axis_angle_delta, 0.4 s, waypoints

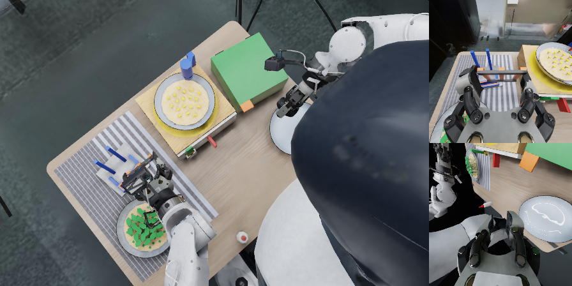R 270 -186 186, -2 74 -67, 13 -66 -74, 27. L 410 198 165, 94 -2 -33, 0 -100 4, 84. Camera 176 135 1134, 15 -13 -98, -65 -76 0

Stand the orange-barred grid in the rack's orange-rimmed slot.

right position: -7.3 -11.3 -6.1; rotation: -0.38 0.23 -0.90 22.8; gripper: 2.6
left position: 2.3 5.3 -5.2; rotation: 0.16 0.60 0.78 13.5; gripper: 4.4
